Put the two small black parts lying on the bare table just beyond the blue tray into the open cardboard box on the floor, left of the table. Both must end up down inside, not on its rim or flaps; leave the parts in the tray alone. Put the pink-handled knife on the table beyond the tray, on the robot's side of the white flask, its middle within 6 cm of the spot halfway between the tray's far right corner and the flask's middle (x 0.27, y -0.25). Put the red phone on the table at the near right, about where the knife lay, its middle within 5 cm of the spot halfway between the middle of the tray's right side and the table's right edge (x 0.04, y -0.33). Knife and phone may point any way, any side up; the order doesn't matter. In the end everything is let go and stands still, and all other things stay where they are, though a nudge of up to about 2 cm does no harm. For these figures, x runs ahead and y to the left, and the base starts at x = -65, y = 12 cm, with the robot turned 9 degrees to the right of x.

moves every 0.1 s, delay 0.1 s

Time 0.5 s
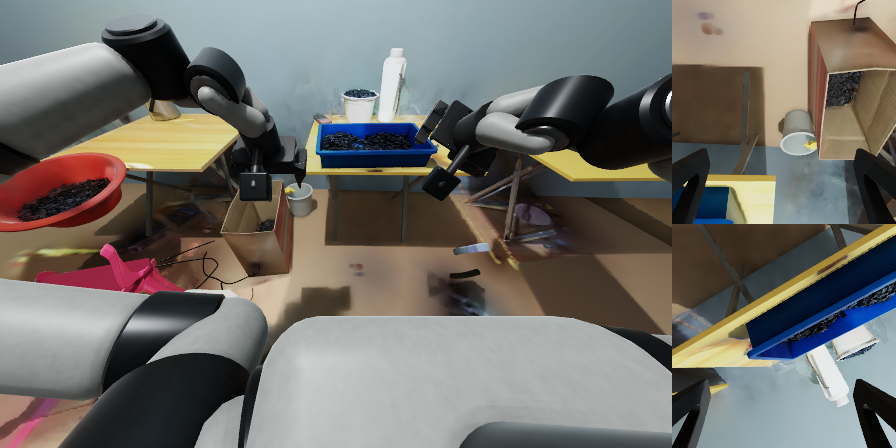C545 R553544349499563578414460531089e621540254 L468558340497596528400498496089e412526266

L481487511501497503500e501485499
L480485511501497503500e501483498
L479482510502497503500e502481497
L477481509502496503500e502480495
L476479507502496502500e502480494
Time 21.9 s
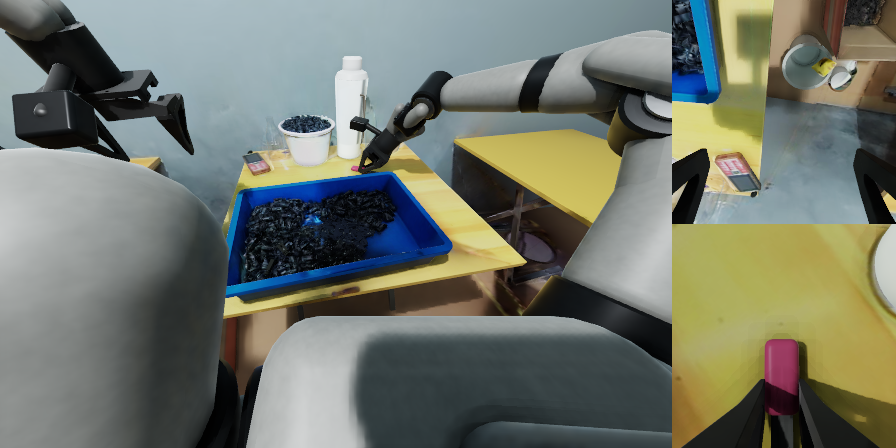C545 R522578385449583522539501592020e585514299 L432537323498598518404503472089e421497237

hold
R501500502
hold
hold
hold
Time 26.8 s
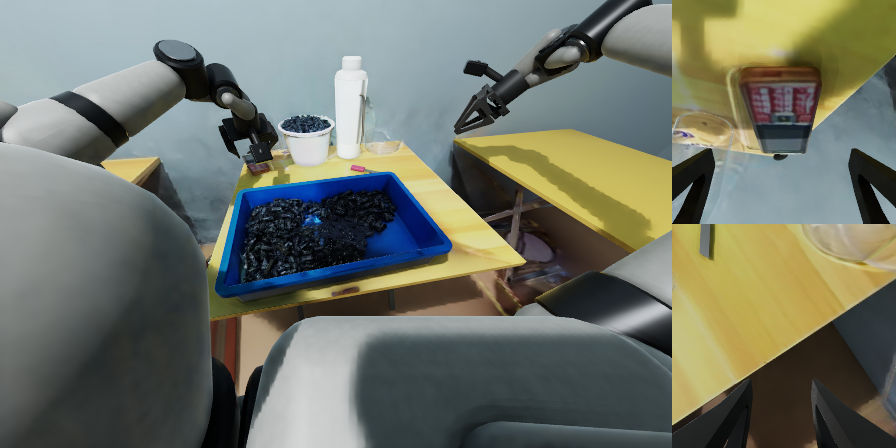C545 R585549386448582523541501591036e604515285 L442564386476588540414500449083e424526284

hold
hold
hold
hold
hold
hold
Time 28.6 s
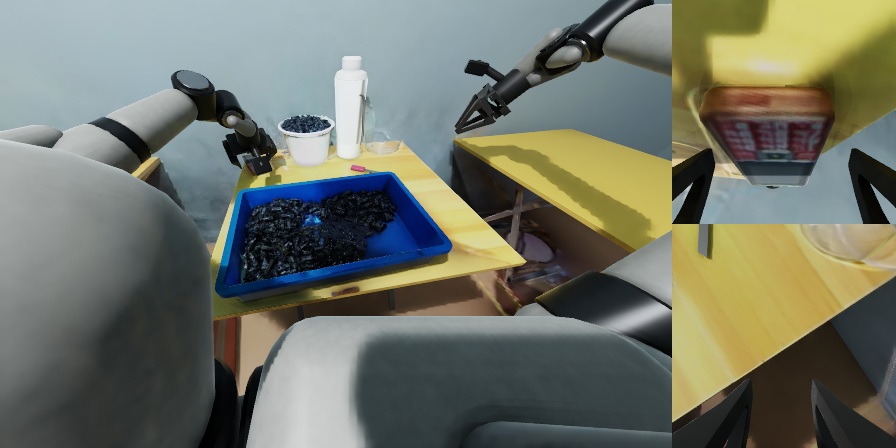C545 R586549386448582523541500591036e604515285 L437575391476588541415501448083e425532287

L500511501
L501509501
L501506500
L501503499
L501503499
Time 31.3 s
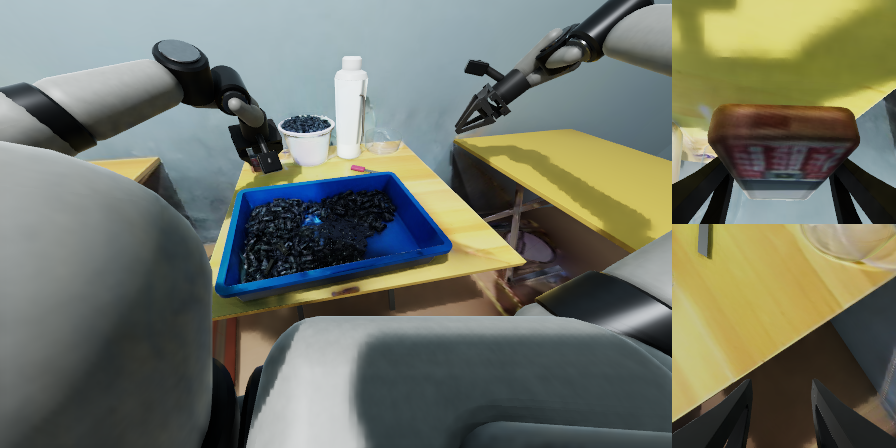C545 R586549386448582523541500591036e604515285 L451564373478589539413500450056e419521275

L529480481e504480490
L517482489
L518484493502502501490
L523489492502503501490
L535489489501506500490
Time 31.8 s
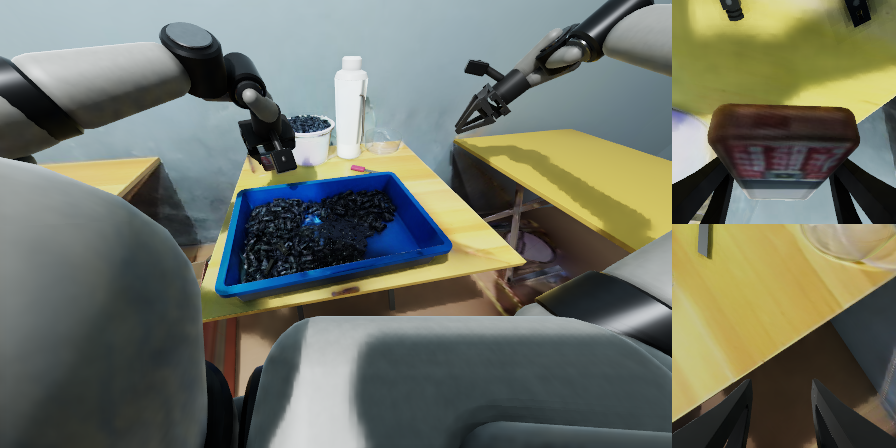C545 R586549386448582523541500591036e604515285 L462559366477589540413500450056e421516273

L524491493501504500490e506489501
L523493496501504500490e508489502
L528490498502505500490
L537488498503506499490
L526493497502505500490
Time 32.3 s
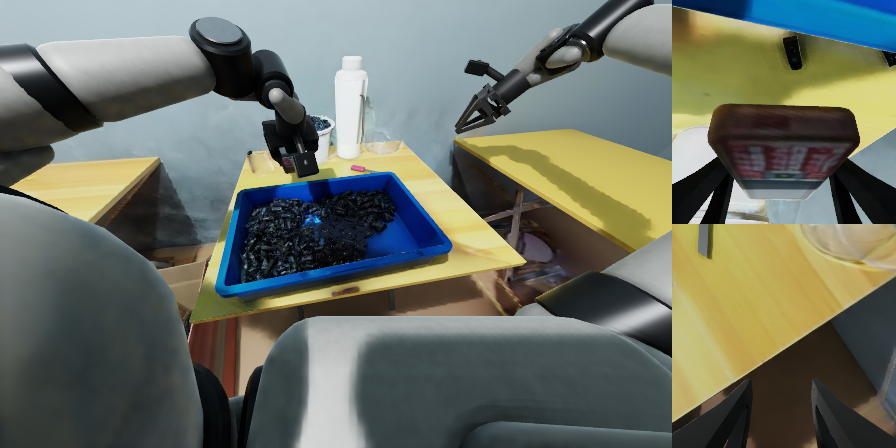C545 R586549386448582523541500591036e604515285 L475559362481589541409500458056e423514275

L525494497501505501490
L528494497501505501490e512491508
L537494495501507500490e515489510
L525490499502504499490
L524489501503504499490
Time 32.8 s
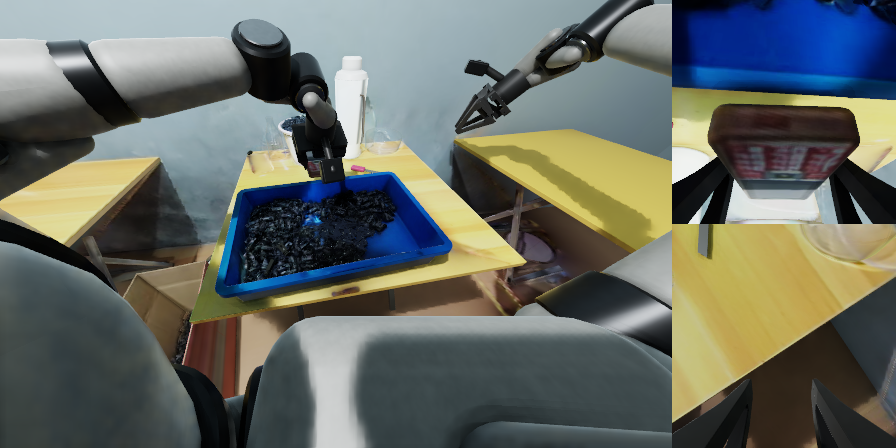C545 R586549386448582523541500591036e604515285 L491560358485589542405499469056e428513280

L528493499502505500490
L537494496502507500490e517490512
L524494498502504500490e515487505
L524492500502504500490
L529491500502504500490
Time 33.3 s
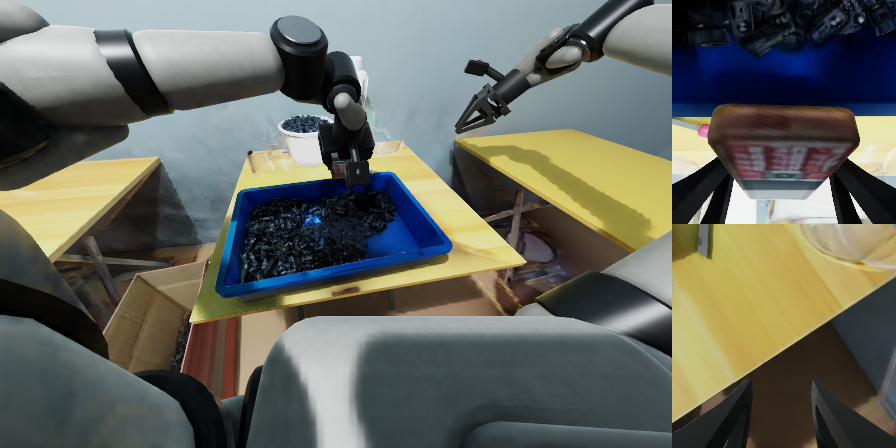C545 R585549386448582523541500591036e604515285 L506559356490589545402500479056e434510285

L537493497501507500490
L525494498501505500490e516489505
L523494499502504500490e516487504
L529492498502505500490
L539492496502507499490
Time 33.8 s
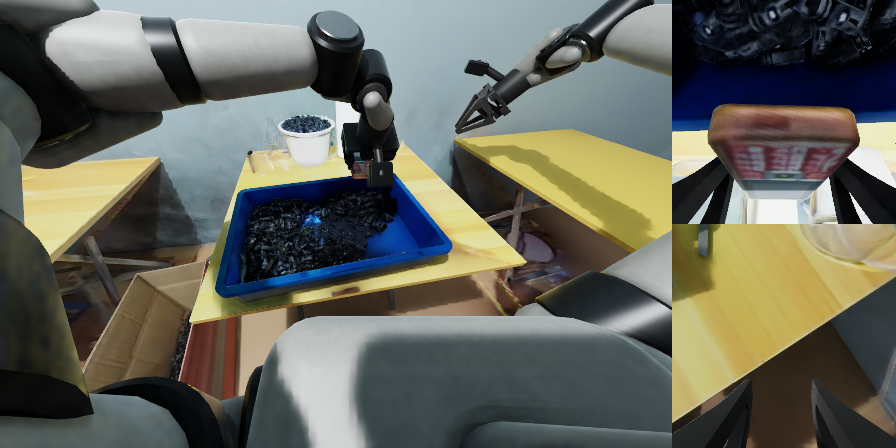C545 R585549386448582523541500591036e604515285 L519559354494589545401500488056e441508289

L526493499502504500490
L525493500502504500490e518490504
L529493500502505500490e522489505
L537492496502507500490
L527495495501505500490
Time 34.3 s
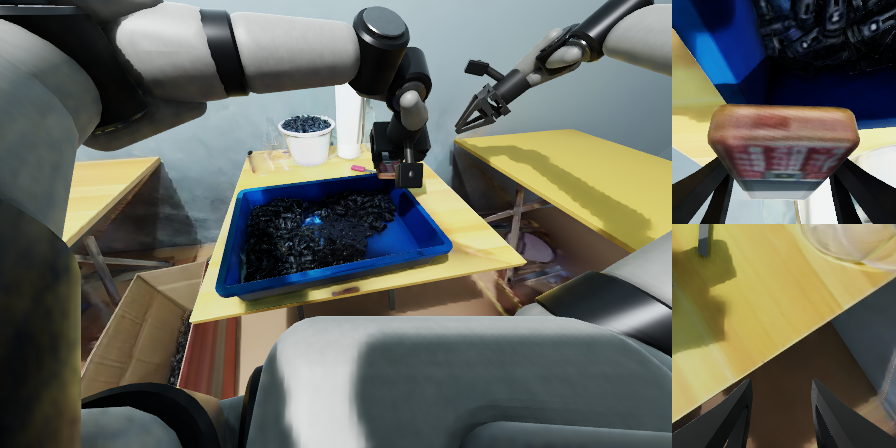C545 R586549386448582523541500591036e604515285 L535558352499588547400500498056e451507294

L524499495500504500490
L526501494501504500490
L535503490501505500490e525494505
L534506486501503500490e525493503
L530507486
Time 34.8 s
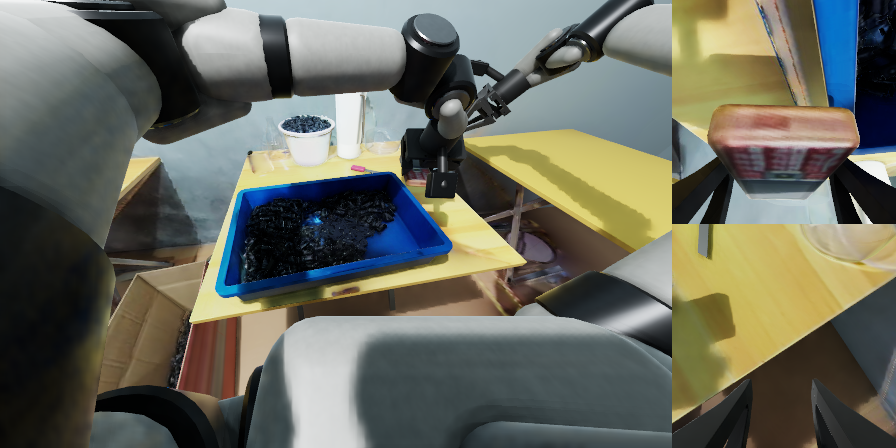C545 R586549386448582523541500591036e604515285 L548560348504589546400501507056e460507298

L525507486
L523510484
L522513483
L520512484e519496500
L515512486e515495498
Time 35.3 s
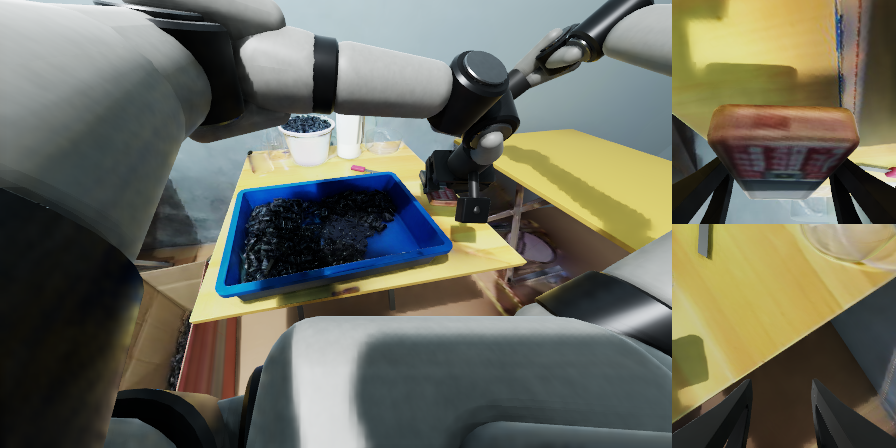C545 R585549386448582523541500591036e604515285 L562567339504589545400501507056e470507301

L509511491
L506510493
L503504497
L503503498
L502504499
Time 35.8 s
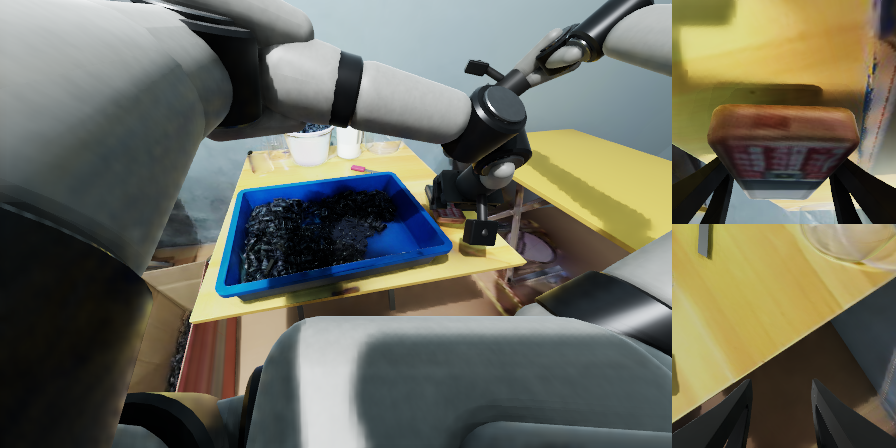C545 R585549386448582523541500591036e604515285 L565574334503589546400500507056e474507301

L502505498
L502504498
L502503499
L502503499
L502503498
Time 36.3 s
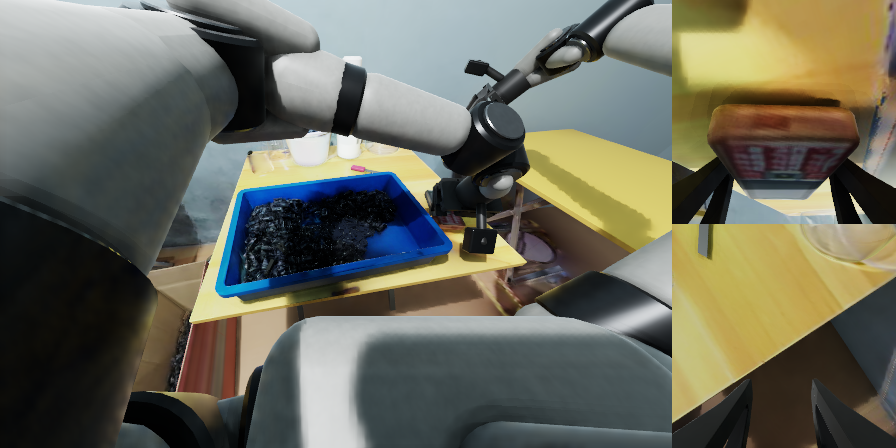C545 R586549386448582523541500591036e604515285 L565577332503589546400500507056e475508301

hold
L501498501
L501498501
L501498501
L501498501
L501498501
L501498501
L500498502
L500499502
hold
L500499501501500500519
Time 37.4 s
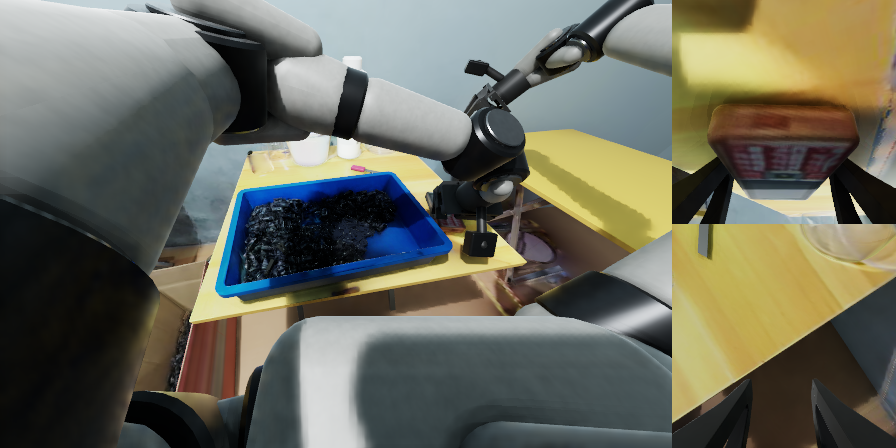C545 R586549386448582523541500591036e604515285 L566578331504588547400500507056e476508301

L500500501500500500519
L500500500500500500517
hold
hold
hold
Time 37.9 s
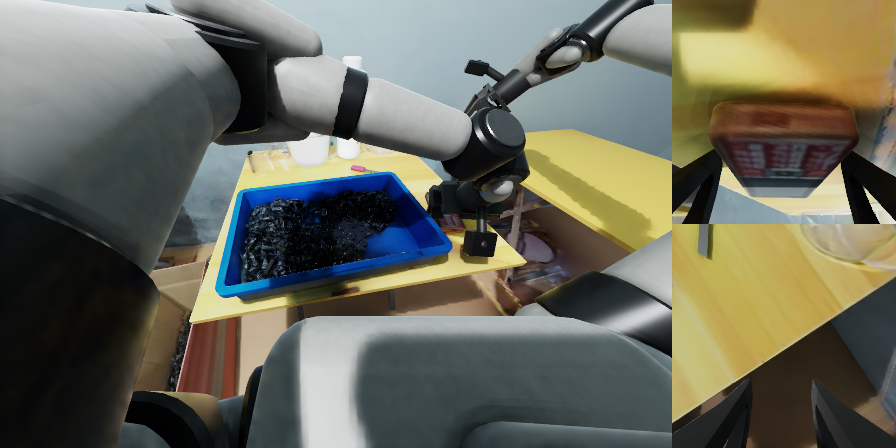C545 R586549386448582523541500591036e604515285 L566578332504588547400501507073e475508301

hold
L496483510
L493466519
L483459534
L474466540
L469477533498496500500
L467484523497494500500
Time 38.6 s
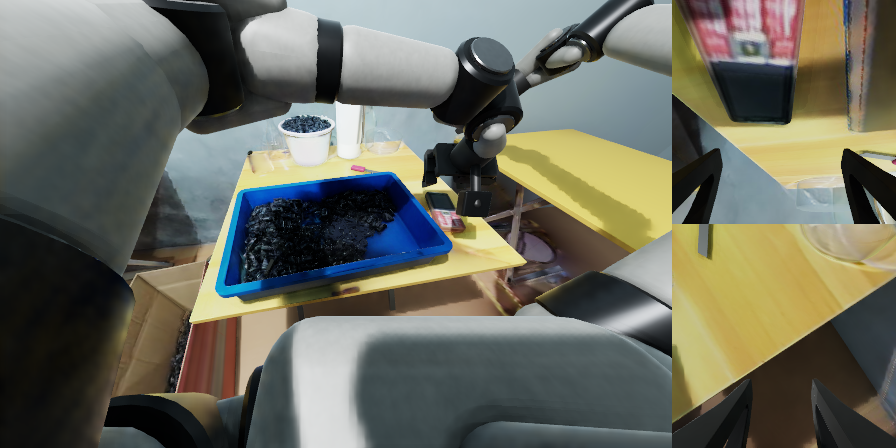C545 R586549386448582523541500591036e604515285 L562564342506588547400501510073e471505300

L467486517496494500500
L479492511497496500500
L475496508497494499500
L469498504494493499500e482493489
L461497505493491499500e478492486
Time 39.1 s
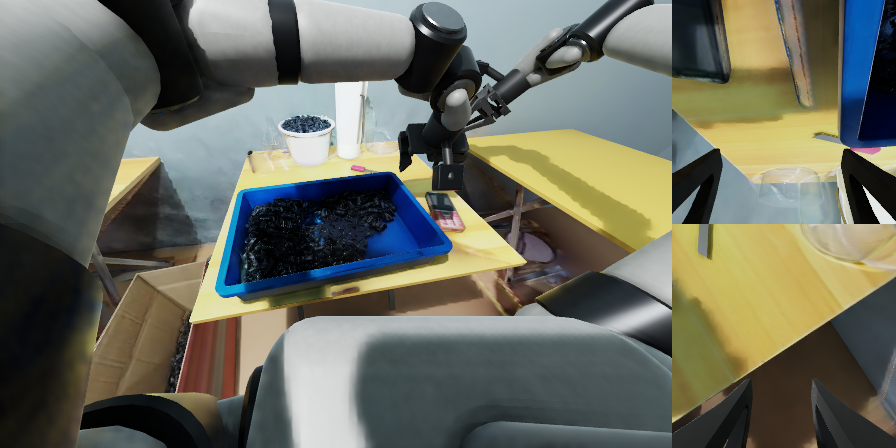C545 R586549386448582523541500591036e604515285 L548558349503591542400503500073e462503297

L474495506497494499500
L475498504497495499500
L470499501495494499500
L461498503493492499500
L473498503496494499500
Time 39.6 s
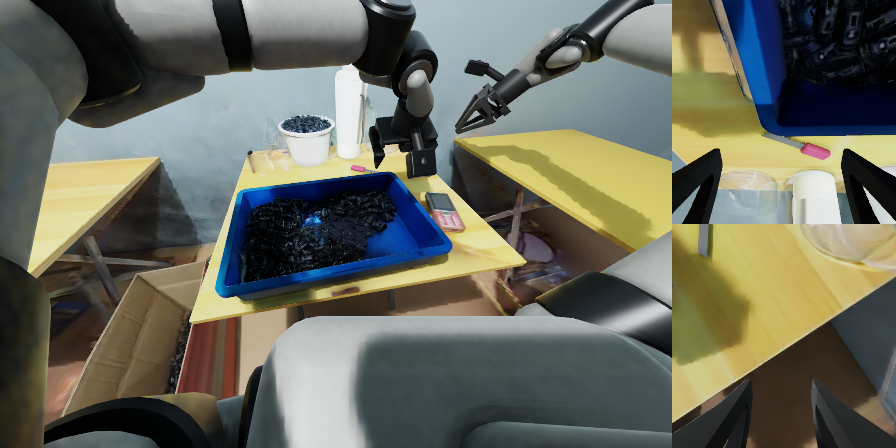C545 R586549386448582523541500591036e604515285 L535556352501593536401505489073e454501292

L475499502496494499500
L469499502494493499500
L461499503493491499500e485495485
L473499504496494499500e492494489
L474497504497494499500
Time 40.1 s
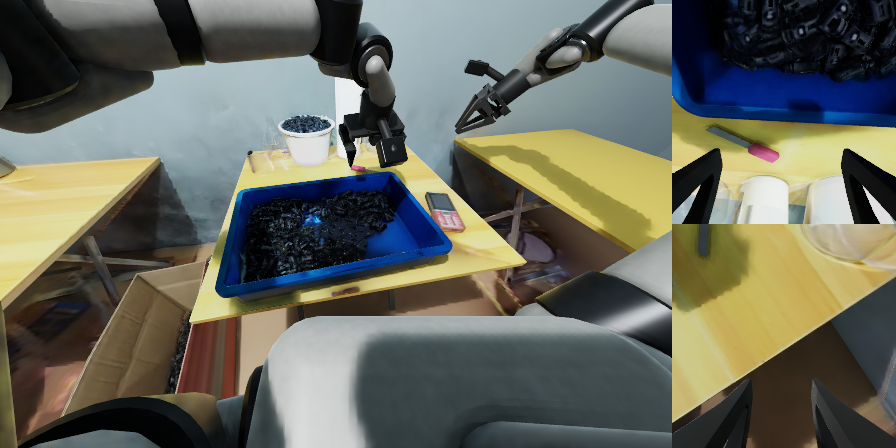C545 R586549386448582523541500591036e604515285 L518555353499596527403505476073e446500287

L471496502495494499500
L461496504494491499500
L472498504496493499500
L474499502495494499500
L469500501494494499500
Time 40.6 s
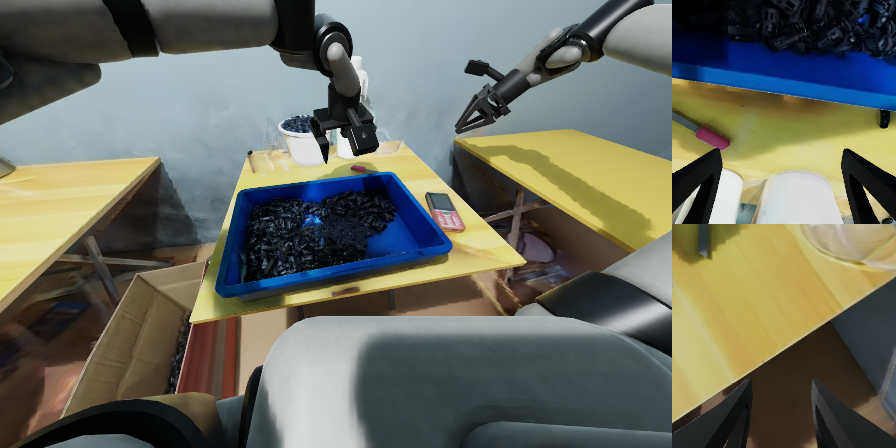C545 R586549386448582523541500591036e604515285 L505554355498598520406505465073e441499282

L460498504494491498500e493497489
L472498503496493499500e498495491
L475501502496494499500
L473503501495494498500
L465505503494492499500
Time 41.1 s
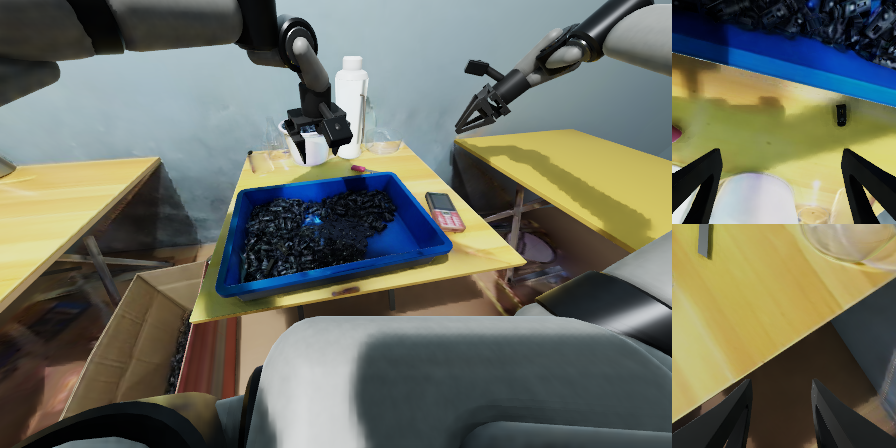C545 R586549386448582523541500591036e604515285 L491554356499599512411504455073e439499279

L472505503495493499500
L483509501496495499500
L487511500496496499500e503498499
L486512500496496499500e504498499
L488509501497496499500
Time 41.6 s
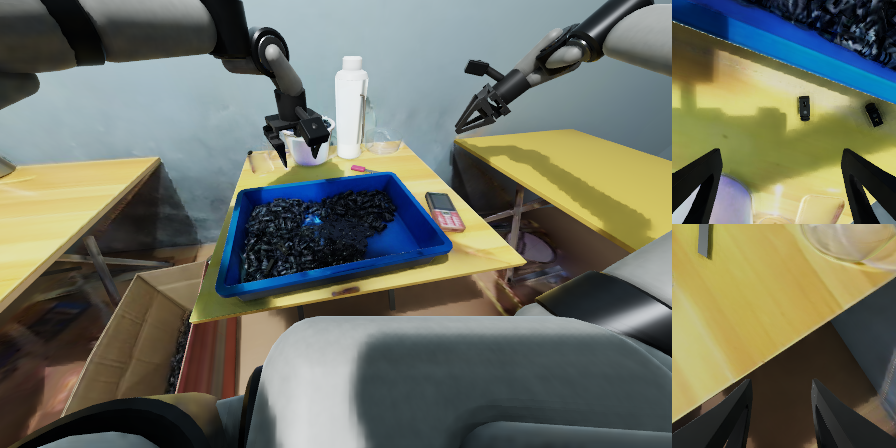C545 R586549386448582523541500591036e604515285 L481557357499600505415502447073e437500278

L494504502499498499500
L494504501499498499500
L494505501498498499500
L493506501498498499500
L492507500498498499500e504498500
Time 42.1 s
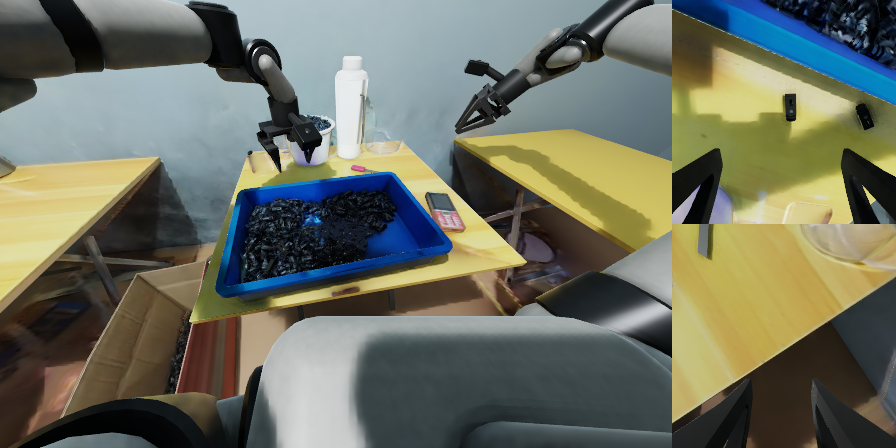C545 R586549386448582523541500591036e604515285 L476560358500600501418501443073e437500278

L493506499498498499500e505496500
L496502500
L503498501
L503498501
hold
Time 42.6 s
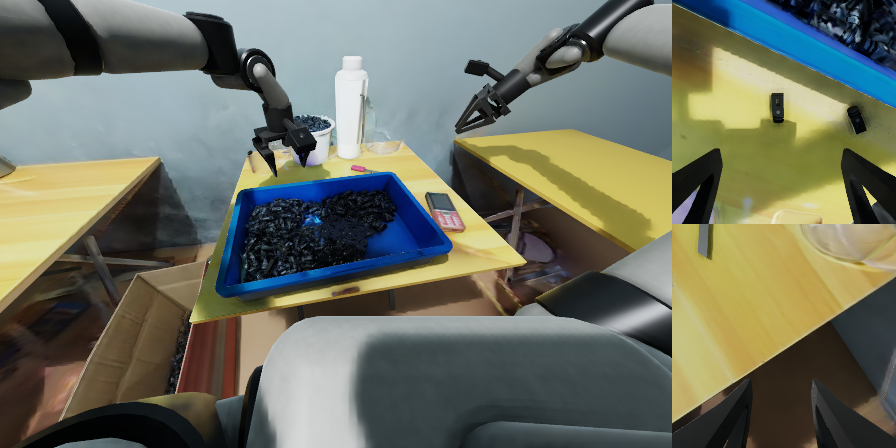C545 R586549386448582523541500591036e604515285 L473563357500600499420500440073e438500278

hold
hold
L502513500500499500460
L502525500500498500460
L501524500500499501473
L500524499499499501493
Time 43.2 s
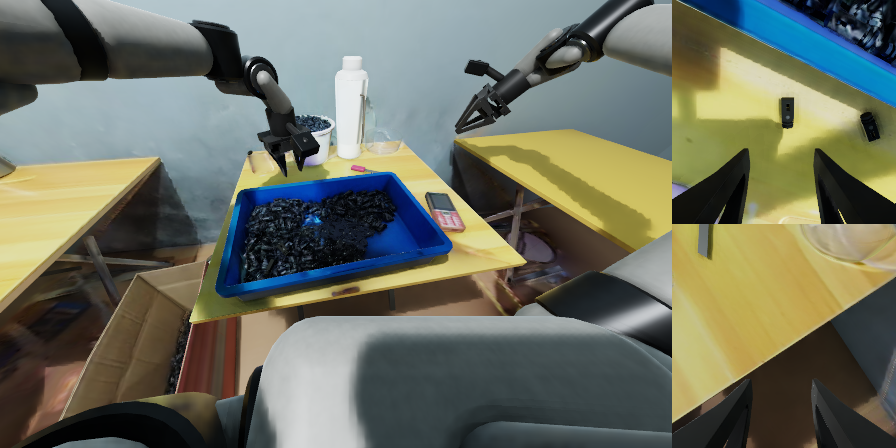C545 R586549386448582523541500591036e604515285 L475566358502600500420502439034e438500278

L501520500
L501519499
L500516498
L499512499
L499510499
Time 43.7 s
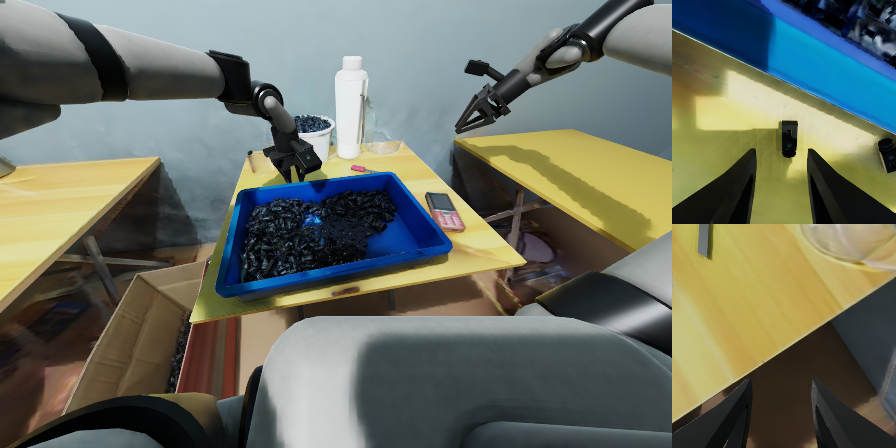C545 R586549386448582523541500591036e604515285 L475574358502600500421502439031e438503280

L499511499
L499512499
L499512499
L499511499
L499508499
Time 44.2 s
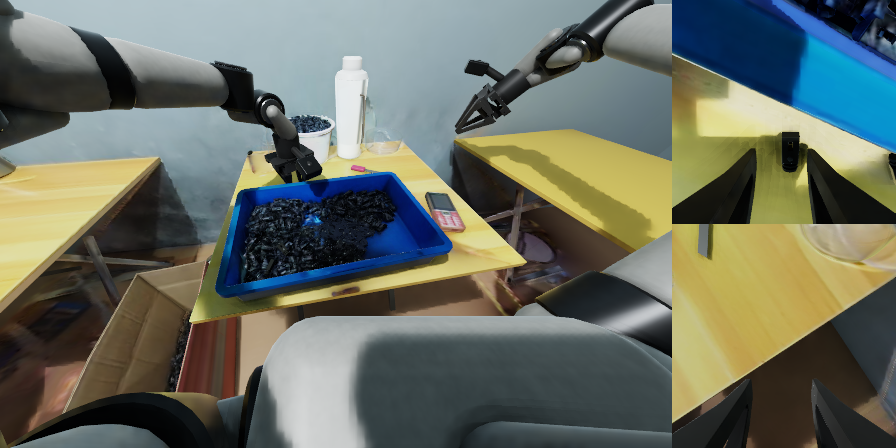C545 R586549386448582523541500591036e604515285 L475577358502600500421502439031e438504281

L500505499
L500503499
L499503499
L499503499
L499503499
L499503499
L499502499
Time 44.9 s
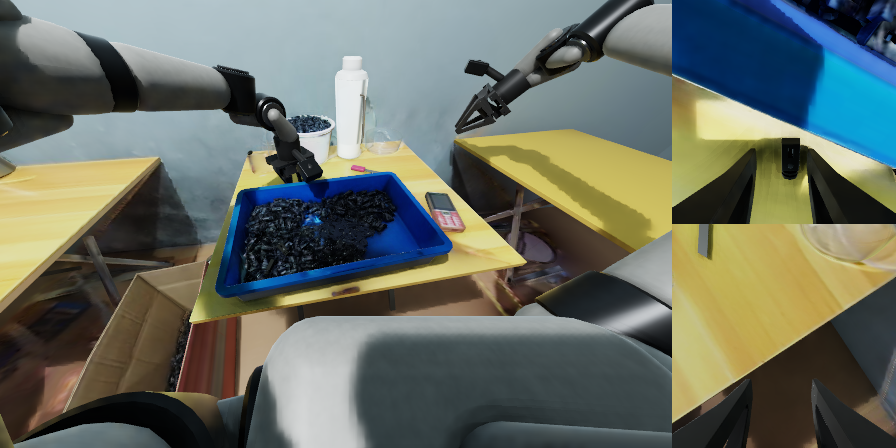C545 R586549386448582523541500591036e604515285 L475579358501600500421501439031e437504281

L499502499
L499502499
L499502499
L499502499
L499502499
L500502499
L500502499
L499502499
L499501499499500500469
L500499499499500500469
L502498500500500499483
L503498500
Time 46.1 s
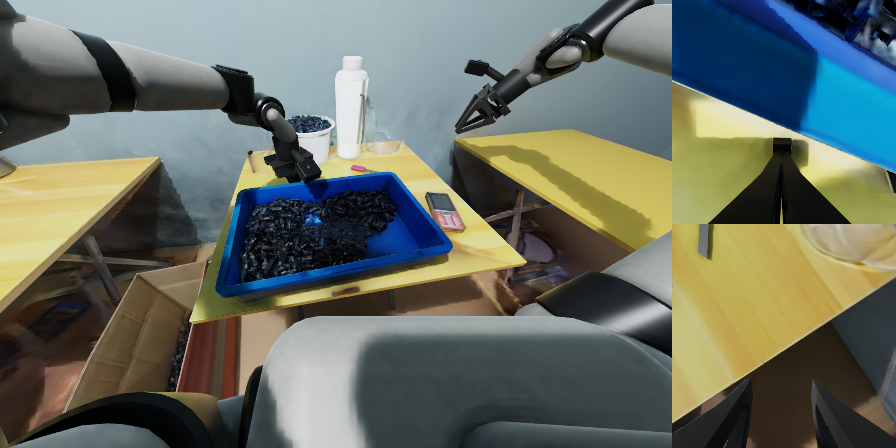C545 R586549386448582523541500591036e604515285 L474579358500600500421500438003e437504280

L502496500500500499495
L503496501500500499492
L499477499500500499492
L495459498501500499492
L482459495502499500492
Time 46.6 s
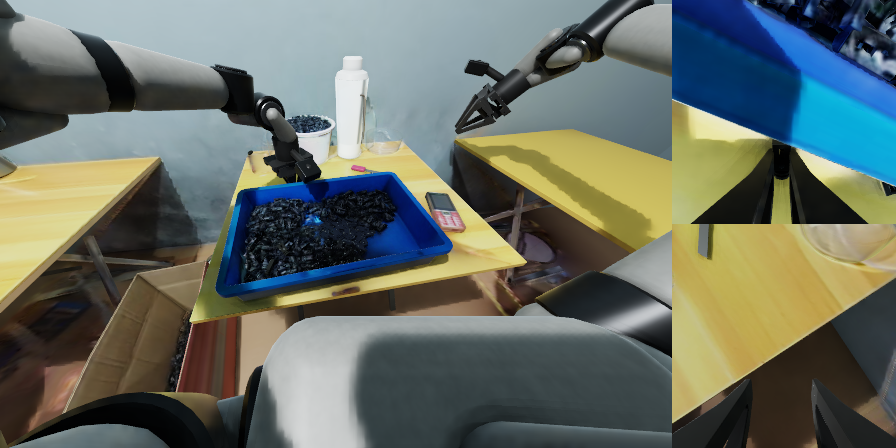C545 R586549386448582523541500591036e604515285 L474577356500600497421498439008e437503279

L472467494504498500492
L467477490503497501492
L479487492
L481489492
L475489490502500500492
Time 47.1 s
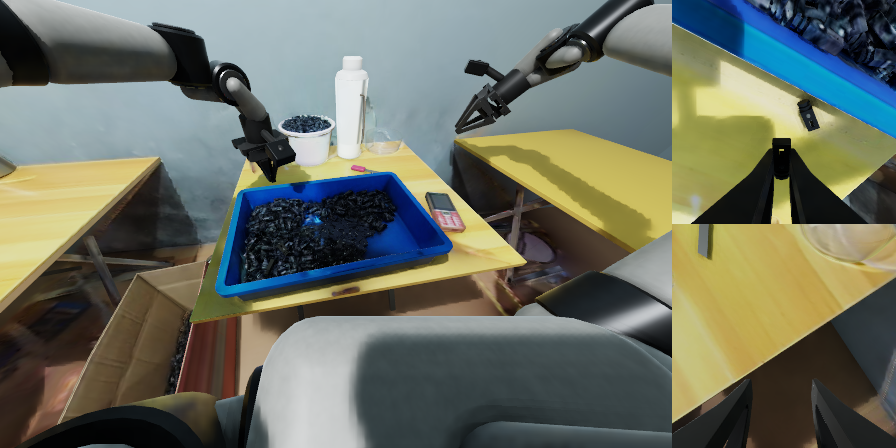C545 R586549386448582523541500591036e604515285 L462566353499600501423500436008e433500270

L466489487502498501492
L475491492502498501492
L478491492502499501492
L474491490502500501492
L465491488503498501492
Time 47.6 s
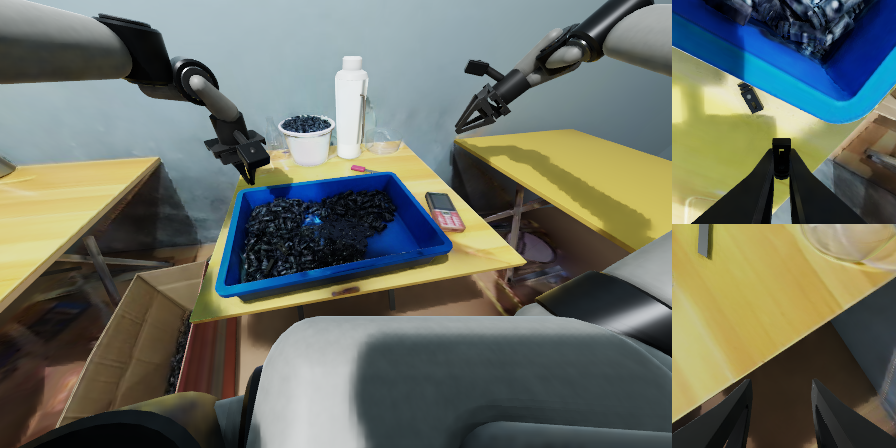C545 R586549386448582523541500591036e604515285 L451565348498600501425499434008e430499264

L475492493503498501492
L476494492503498501492
L473496490503499501492
L465498486503498501492
L477497491
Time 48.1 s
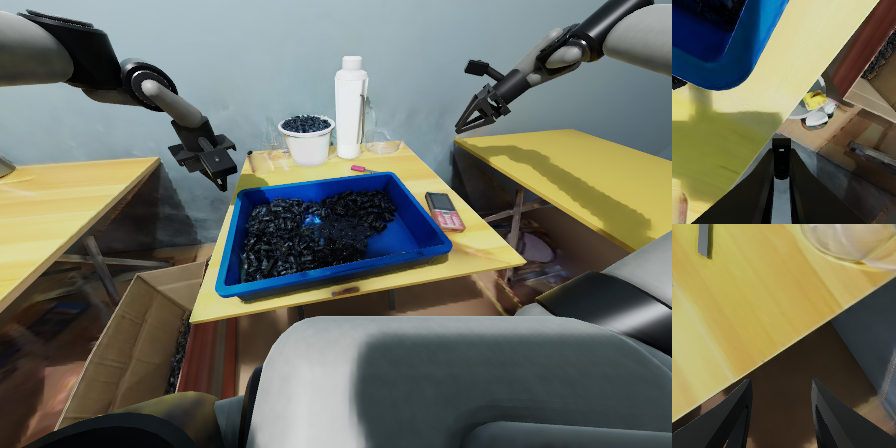C545 R586549386448582523541500591036e604515285 L435565341495600503426499432008e427499256

L478500491502498501492
L475505489503498501492
L469508485503498501492
L479503490
L483507490502499501492
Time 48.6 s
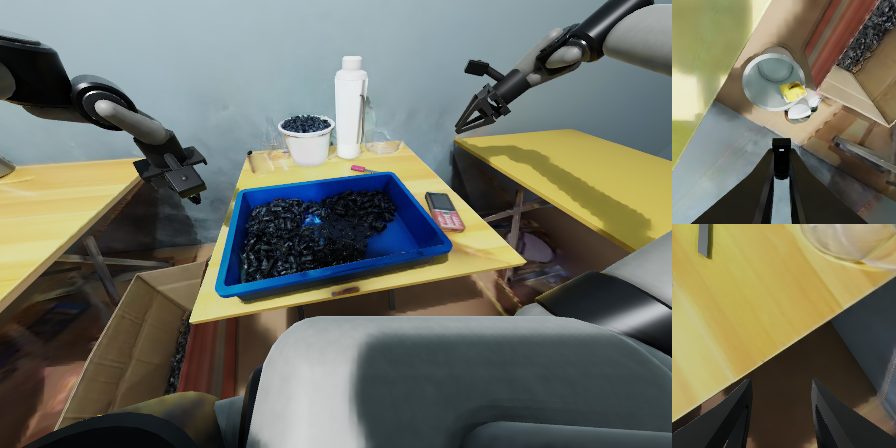C545 R586549386448582523541500591036e604515285 L422569335493600506429499430008e424501249

L480513488502499501492
L474518483502497501492
L483510489
L486510491
L484515490502499501492
